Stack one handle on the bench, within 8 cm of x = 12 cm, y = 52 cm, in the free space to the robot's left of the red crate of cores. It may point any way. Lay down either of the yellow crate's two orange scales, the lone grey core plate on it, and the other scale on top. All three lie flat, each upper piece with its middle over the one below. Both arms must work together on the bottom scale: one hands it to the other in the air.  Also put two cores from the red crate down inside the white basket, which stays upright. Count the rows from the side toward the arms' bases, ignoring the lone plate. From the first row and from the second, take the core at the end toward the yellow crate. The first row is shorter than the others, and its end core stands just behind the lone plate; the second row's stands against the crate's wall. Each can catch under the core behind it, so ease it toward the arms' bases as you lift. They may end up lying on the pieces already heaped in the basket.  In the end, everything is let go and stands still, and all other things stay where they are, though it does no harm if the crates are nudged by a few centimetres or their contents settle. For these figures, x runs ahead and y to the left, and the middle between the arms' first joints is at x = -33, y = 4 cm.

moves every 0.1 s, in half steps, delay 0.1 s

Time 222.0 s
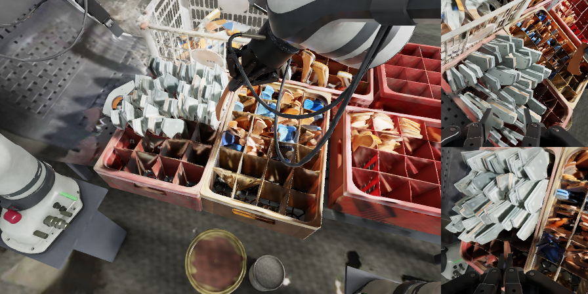C558 R506603354451586515587549502004e591514243 L439591388559580489541458419044e349522288

R448492541496512517496 L550462474502520483500
R441492546494514520496 L561476470500518484500
R443494546492516520496 L562492474501516487500
R443492546494516520496 L563516477502510491500
R442494544494514520496 L561528480501506494500
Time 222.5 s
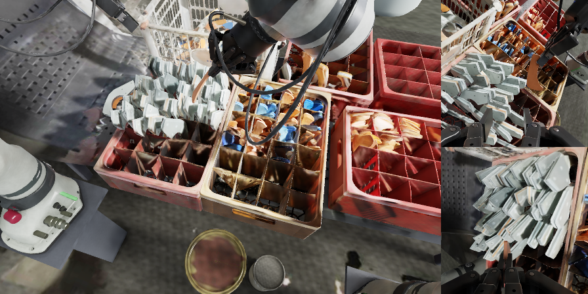C558 R493602365440578518578562488004e590515257 L453585381566573480523456413044e346522292

R463496525497508513496 L536522488
R472496521498506509496 L527520494
R475492518498508509496 L523520493
R468494520498508511496 L532528489502502498500
R479500515497504507496 L523522493
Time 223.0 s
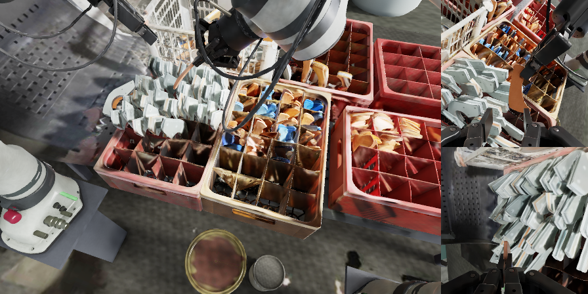C558 R484601372434572521569569480004e589517266 L462592378567571479520456412044e348520297

R491498506 L516514496
R496494499 L511512495
L515514494
L513512495
L511510495
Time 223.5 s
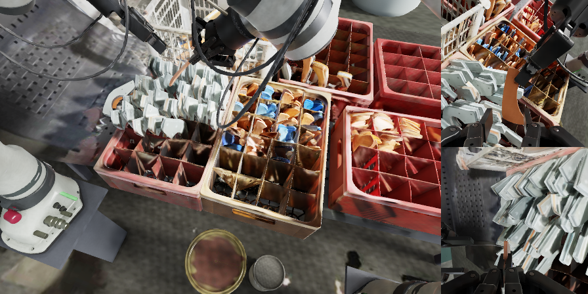C558 R483601374433571521568570478004e589518269 L466596377567571479519456412044e350519299

L509510496
L512512497
L510508498
L506504499
hold
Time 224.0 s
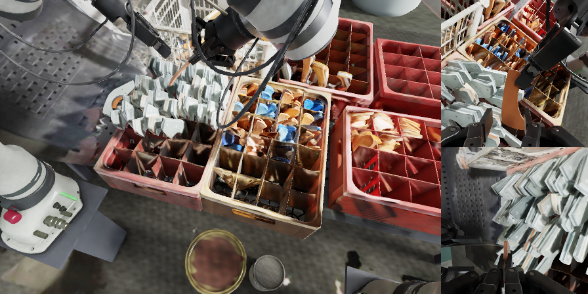C558 R482601373433571521568570478004e589518268 L469598376567571479519456412044e351518301

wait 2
L513512495503504497500
L527524494507508496500
L524524497504506499500
L520518499502504500500
L518512498503504497500
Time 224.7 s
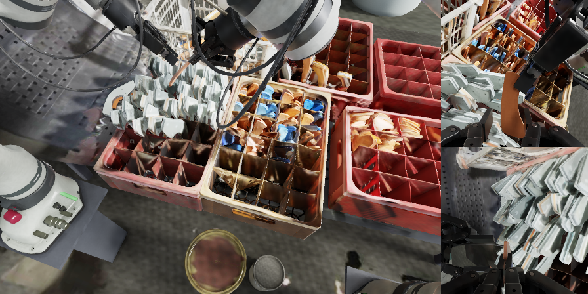C558 R482601373433571521568570478004e589518268 L473602375567571479515459410044e354517304

L515514494
L514516497
L512510497
L514510497502502500500
L514512497
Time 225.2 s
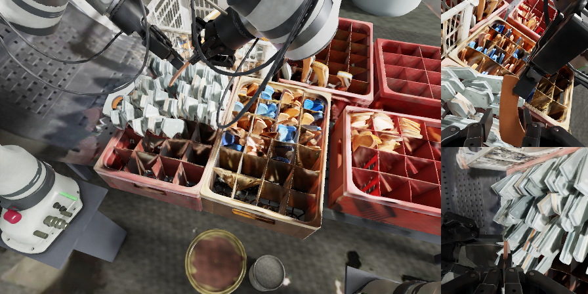C558 R482601373433571521568570478004e589518268 L476605374568570479513460409044e356516306

L512510497
L510510498
L510510498
L506504499
hold
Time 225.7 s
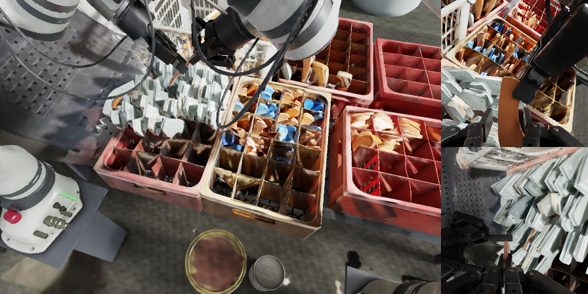C558 R482601373433571521568570478004e589518268 L478607374568570479512461409044e358515308

L500500502500500500460
L500500500500500500460
L500500500500500500460
L498502502500500500469
L498502502500500500469
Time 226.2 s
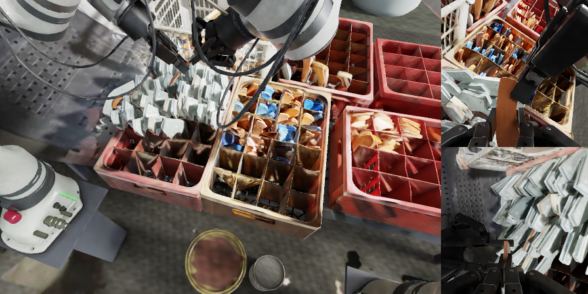C558 R483601373433571521568570478004e589518268 L479607373568570479512460409031e358515308

L498502502500500500469
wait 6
R498500500500500500528
R498500500500500500528
R500500502500500500525
R505502505502502500516 L503496495
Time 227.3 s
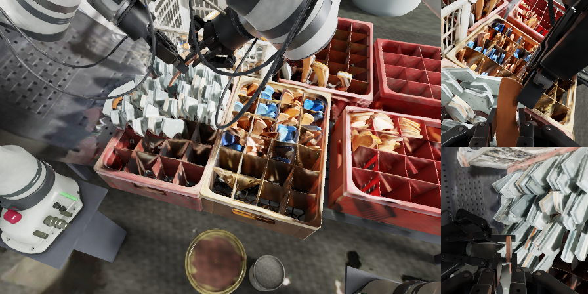C558 R482600373432571520568571479016e589518268 L478608374568570479512461409030e358515308

R524482499502502500506 L502496498
R543464492
R558450487 L479500507500496508490
R558454487 L459504518501492514490
R539474493 L460502513501494512490
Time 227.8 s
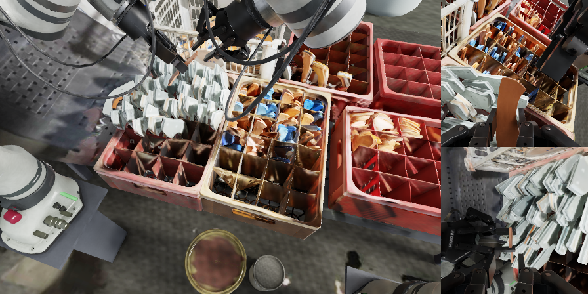C558 R489592370433571521567571479032e590516259 L476608376566573480515461409030e358515307

R545482490 L456502512501492512490
R555484487 L445508521500490518490
R574486483 L431506528501488522490
R574494481 L432504524501488520490
R572506482 L436506525503488520490
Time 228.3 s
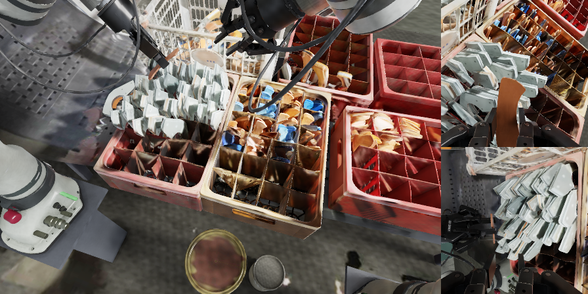C558 R502586366433571521567571479032e591514246 L462610382556582486529465411030e356516302

R574504483 L434508525501488522490
R574498481 L432506526501488522490
R574500481 L434504527501488522490
R572504482 L434504525501488520490
R572502482 L434506527501488520490
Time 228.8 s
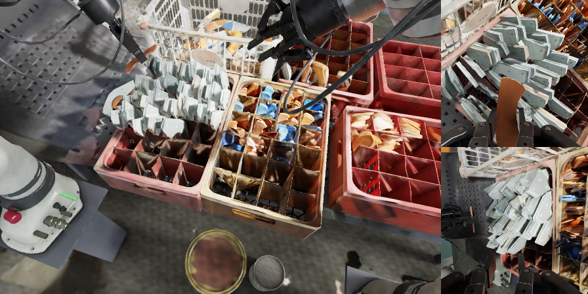C558 R520586361433571521567571479032e593514234 L445612389541591492544473414030e358517296

R572502482 L434506527501488520490
R574502481 L436508527503488522490
R576504481 L436516527501488522490
R574502481 L439520528501488520490
R574502481 L441528528500490518490
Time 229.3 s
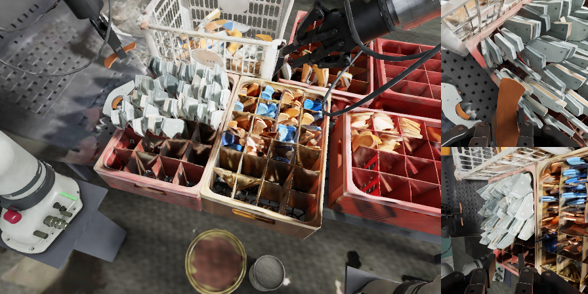C558 R537585356432570521567571479032e594516225 L429615396525597497557483420030e361517295

R574504481 L443530527502490518490
R572504482 L449540526502490516490
R565502481 L452546525502492516490
R539502489 L458552522501492514490
R516504498 L462554521503492512490
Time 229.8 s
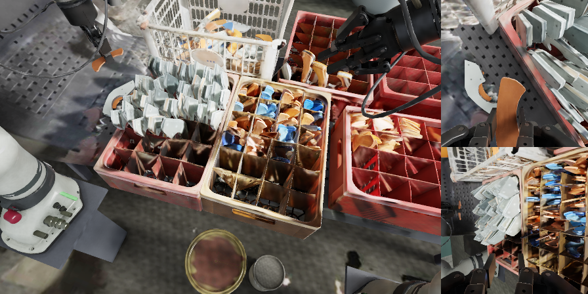C558 R553585351432570521567571479032e594517219 L415624403511599498565492425030e367515300

R503506503 L467558518502494510490
R505506505 L469562517502496508490
R508506506 L484538510
R508506506 L488532509501498504490
R507506505 L487528507501498504490
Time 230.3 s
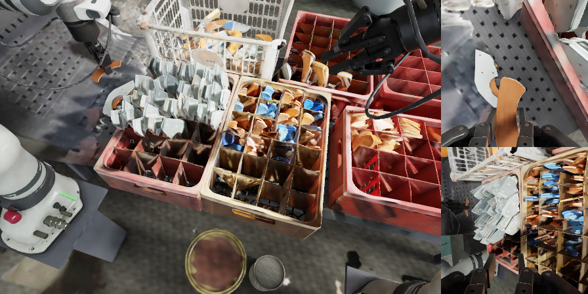C558 R553585350432570521567571479032e594517219 L408637407505600499569496427030e371514308

R505506505 L484538510501498506490
R505506505 L490528509
R505504505 L493518504
R505504505 L493514504500498502490
R505504505 L491518504
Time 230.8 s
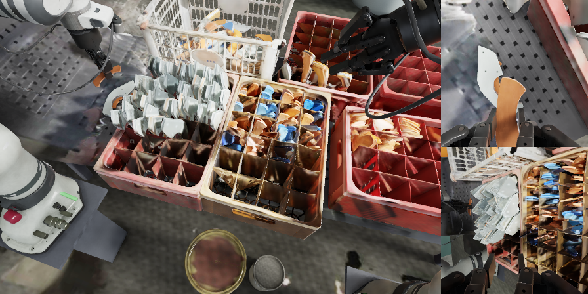C558 R553585350432570521567571479032e594517219 L405644408502600500569499428030e373513313

R507506505 L493516506
R507506505 L495514505500498502490
R505504503 L495514503
R505504503 L495514503
R505504503 L495508503
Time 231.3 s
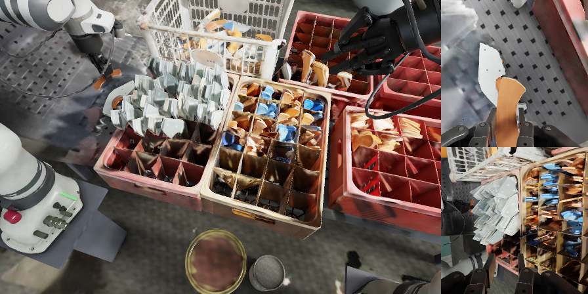C558 R553585351432571521567571479032e594517219 L403648409500600499570499429030e375513316

R505504503 L497504503
R505504503
R505504503
R502502502
hold
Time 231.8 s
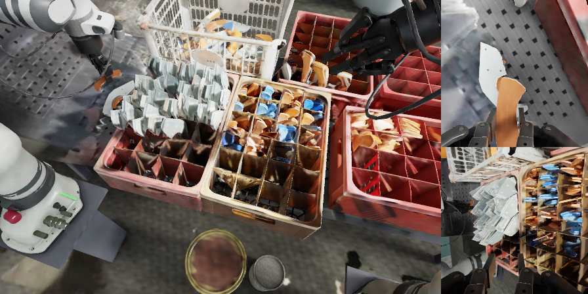C558 R554585351433571521567571479032e594517219 L403649409500600500570499429030e375513318

hold
L497518513
L494536528
L491554541
L491554543
L494550538
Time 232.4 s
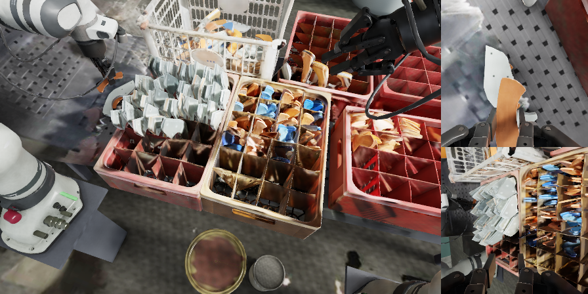C558 R554585351433571521568571479032e594517219 L401657415500600500570500429030e378514327

L494548536
L497530523
L499528513
L501528504
L501530504
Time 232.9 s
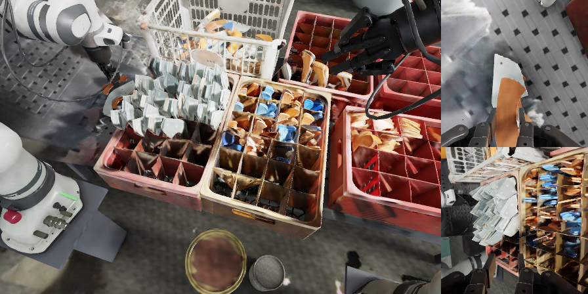C558 R554585351433571522568571479032e594517219 L400666421500600500570500429030e383518339

L501528504
L503516503
L502518500
L502516500
L502510502
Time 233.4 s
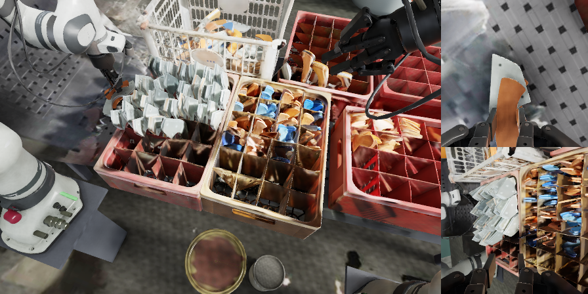C558 R554585351433571522568571479032e594517219 L400673421500600500570500429030e385520345

L502506502
L502508502
L502512500
L502512502
L502510502
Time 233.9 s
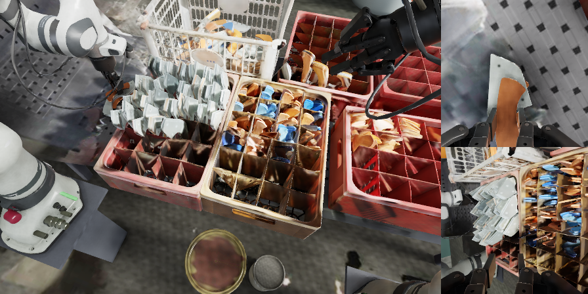C558 R554585351433571522568571479032e594517219 L400675421500600500570500429030e386521348

L502504502
hold
hold
hold
L502500500500500500514
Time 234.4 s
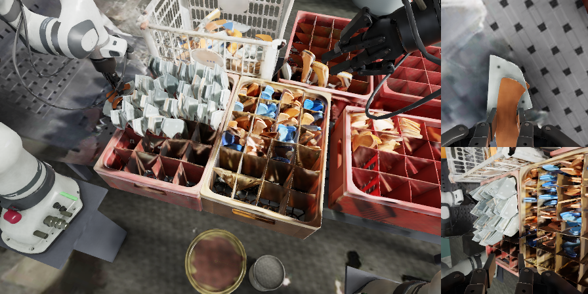C558 R554585351433571522568571479032e594517219 L400677421500600500570500429030e386522349

L500500500500500500514
L500500500500500500514
L500498500500500500507
L500482500
L500468500
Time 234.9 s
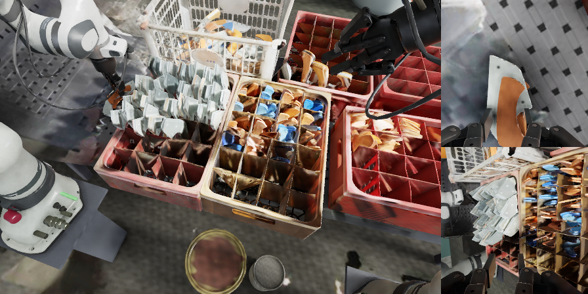C558 R554585351433571522568571479032e594517219 L400677421500600500570500429044e386522349

L501448494
L497440488
L498422482
L499408478
L500398475
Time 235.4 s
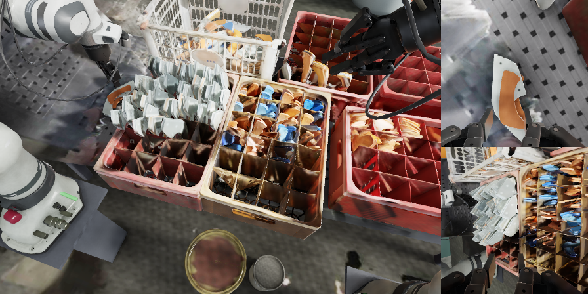C558 R554585351433571522568571479032e594517219 L401661420500600500570500429044e381517335

L500398475
L500400475
L502398475
L503396477
L501398477
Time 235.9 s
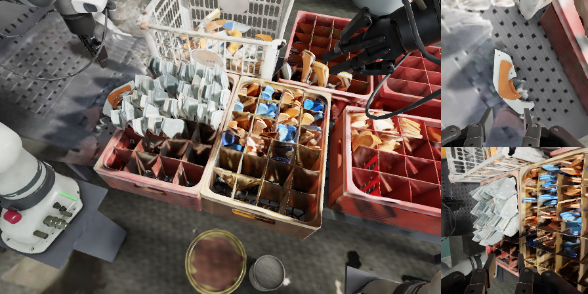C558 R554585351433571522568571479032e594517219 L401634415501600500570500429044e373513312

L501402477
L501406477
L502422481
L501438485
L500472492
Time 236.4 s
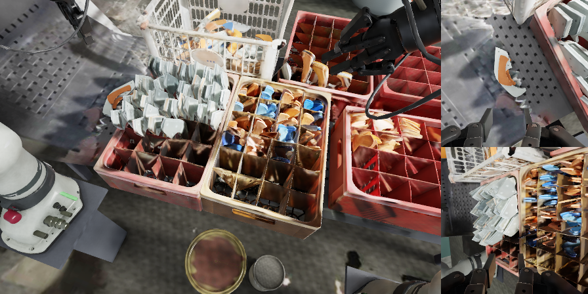C558 R554585351433571522568571479032e594517219 L402611410500600500570500429044e368515298

L499492496
L500504498
hold
hold
hold
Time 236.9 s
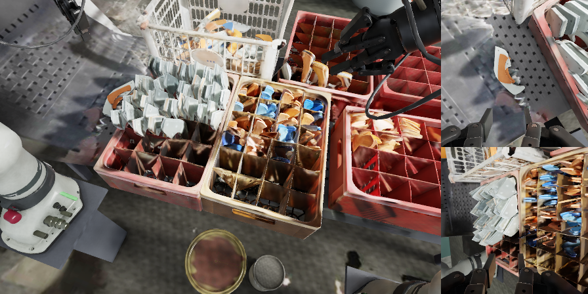C558 R554585351433571522568571479032e594517219 L402609409500600500570500429044e368515297

L506500501e502500502
L523500501503496503500e507498505
L548500501503492505500e517496511
L574502500503488505500e524494517
L591504495503486505500e532494521
L610508487505484505500e536494523
L628512475505482505500e539496520
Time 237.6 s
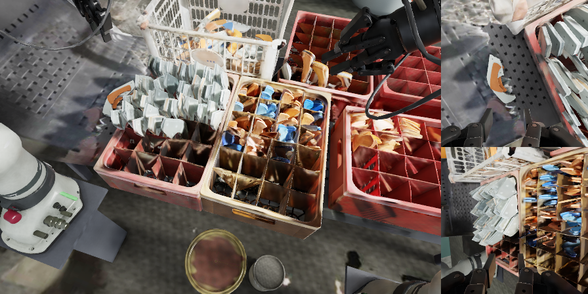C558 R554585351433571522568571479032e594517219 L418609408496600503576505436044e373514300

L639516462505482503500e542496523
L645522450504482501500e543498525
L649526433504482499500e540500522
L647528417502482498500e539500520
L642528404499482496500e537502520
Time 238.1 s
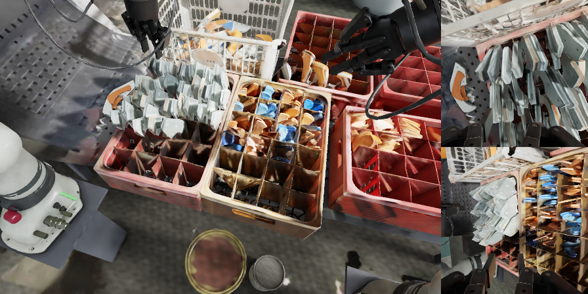C558 R554585351433571522568571479032e594517219 L452614397494600506585509448044e381514305

L632526396497482495500e535502519
L619524391497484495500e530504516
L603520392495486495500e525504513
L584516401495486495500e521502512
L565512415495488495500e516502509
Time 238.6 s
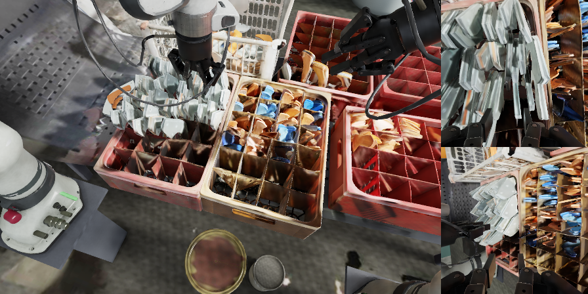C558 R554585351433571522568571479032e594517219 L487621366498600503592503462044e390514310

L545508436495492497500e510502506
L526504461e507502505
L510500490e503500503
hold
hold
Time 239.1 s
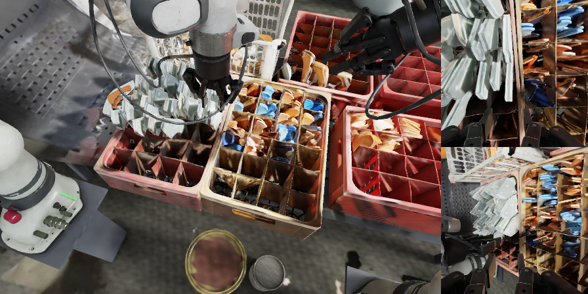C558 R554585351433571522568571479032e594517219 L495622355500600500594500466044e392515311

hold
hold
hold
hold
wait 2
L498506500500500498480
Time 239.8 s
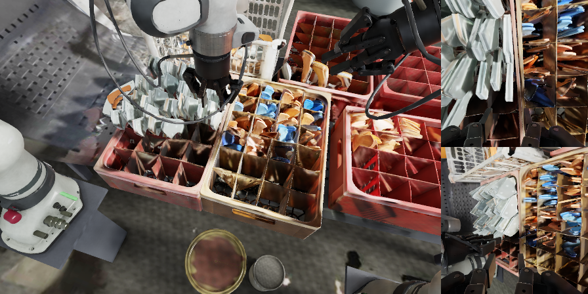C558 R554585351433571522568571479032e594517219 L495622355499600500594501466044e392515311

L498512500500500498480
L498514500500500500483
L500512502500500500494
L503512503
L501512504
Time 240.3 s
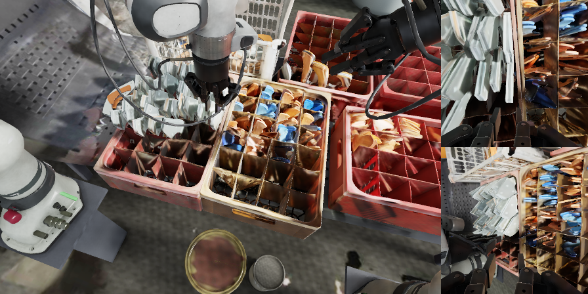C558 R554585351433571522568571479032e594517219 L495624355499600500594500466023e392515312

L498514502
L500514502502502500500
L500512502
L500514502
L498514502
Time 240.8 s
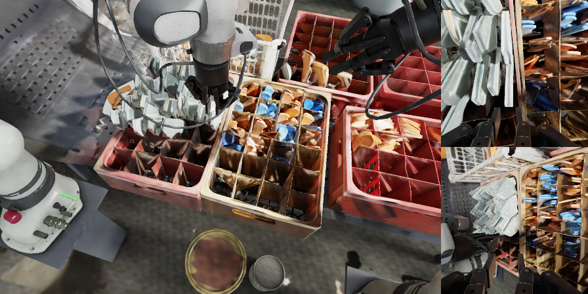C558 R554585351433571522568571479032e594517219 L495628355500600500594500465024e393515314

L500514502
L500514502
L500514502
L500512500
L500512502
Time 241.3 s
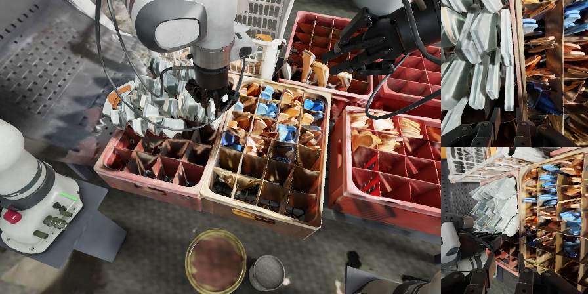C558 R554585351433571522568571479032e594517219 L495631356500600500594500465024e394515316

L500514502
L500514502
L500514500
L500512502
L500512500
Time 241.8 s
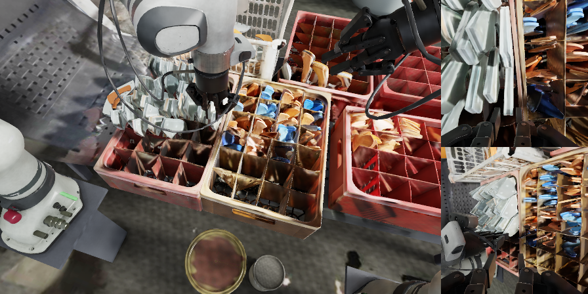C558 R554585351433571522568571479032e594517219 L495633356500600500594500465024e394515318

L500514502
L500514502
L500514500
L500514500
L500514500
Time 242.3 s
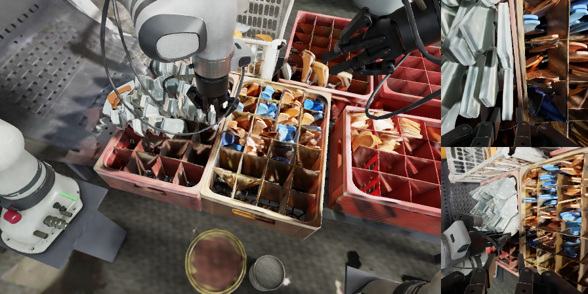C558 R554585351433571522568571479032e594517219 L495636356500600500594500465024e395516320

L500514500
L500508500500500500476
L500502502500500500476
L500500502502500500479
L498500502502500500488
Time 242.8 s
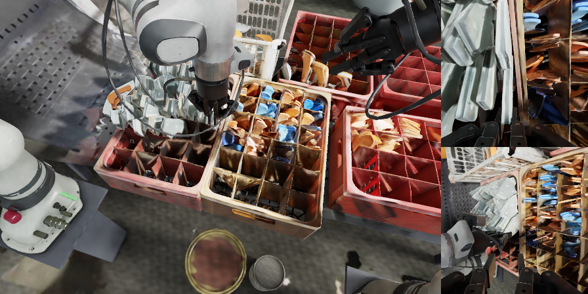C558 R554585351433571522568571479032e594517219 L495638356500600500594500465012e395516322

L498500500500500500488
L500500500500500500488
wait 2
L496488493509500496490
L494478485517500494490
L488466476525500492490
L488464474523498493490
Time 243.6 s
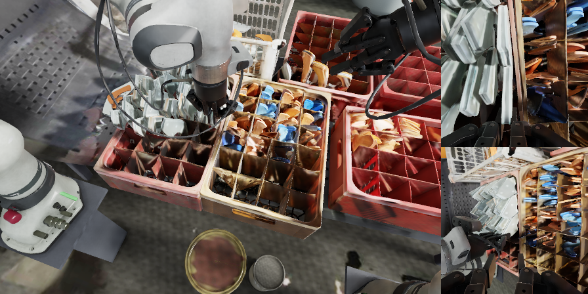C558 R554585351433571522568571479032e594517219 L494635354502600508593501464012e393515314

L490466482521498491490
L490466482521500491490
L492464481519500492490
L490462482515498493490
L491462486509498496490
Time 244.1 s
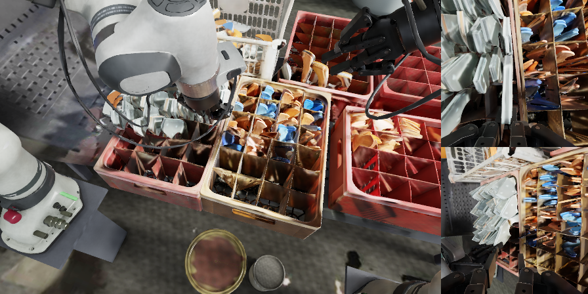C558 R554585351433571522568571479032e594517219 L493626348509596526594501465012e385517292

L491462486507500496490
L493458487502500500490
L493456489
L495450495490500502490
L497444497486500503490
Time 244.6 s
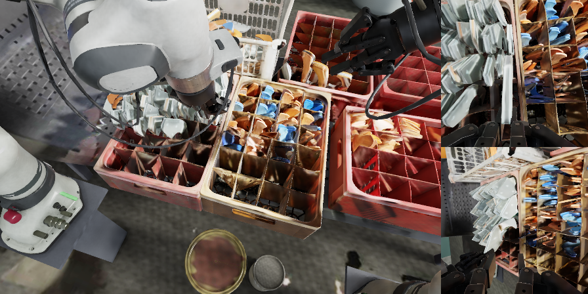C558 R554585351433571522568571479032e594517219 L491616345510595528594501465012e379519284

L498428502481500498490
L503418505478500493490
L504422507477502481490
L502430508479504472490
L502436510481504463490
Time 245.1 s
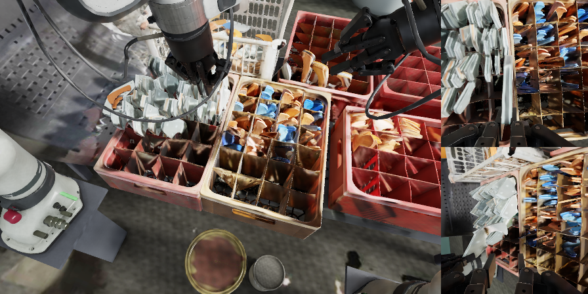C558 R554585351433571522568571479032e594517219 L492598347517598511593487465012e375518287

L501438514481502463490
L502452536482502467490
L502466553484502473490
L501480567486502476490
L505482567486502476490
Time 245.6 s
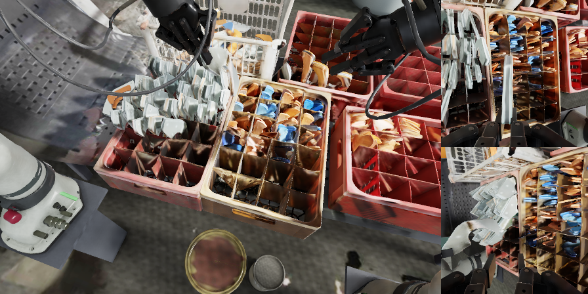C558 R554585351433571522568571479032e594517219 L493586356544590496585457468012e368518289

L504482563489502478490
L502480563489502478490
L503482565489502478490
L505482565489502478490
L505484565487502480490
